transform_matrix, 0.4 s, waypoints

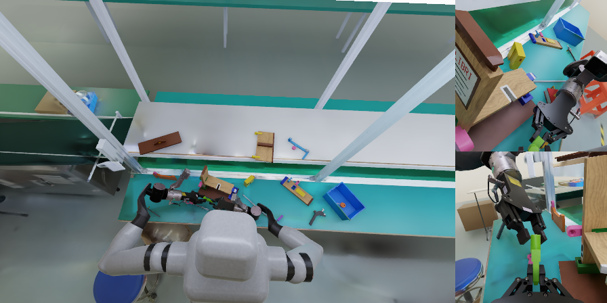R 288 99 92, 20 98 -5, 97 -20 -15, 8. L 297 148 128, 10 -82 -56, -75 -43 50, 30. Camera 12 8 1196, 49 1 -87, 6 -100 2
right matrix: 0.161 0.967 0.196 0.288 0.016 -0.201 0.979 0.099 0.987 -0.155 -0.048 0.092; gripper: 0.008
left matrix: 0.655 -0.749 0.102 0.297 -0.367 -0.433 -0.823 0.148 0.661 0.502 -0.558 0.128; gripper: 0.030

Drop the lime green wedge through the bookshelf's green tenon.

right matrix: 0.161 0.967 0.196 0.287 0.016 -0.201 0.979 0.099 0.987 -0.155 -0.048 0.092; gripper: 0.000
left matrix: 0.660 -0.745 0.098 0.298 -0.360 -0.428 -0.829 0.140 0.660 0.511 -0.551 0.122; gripper: 0.029
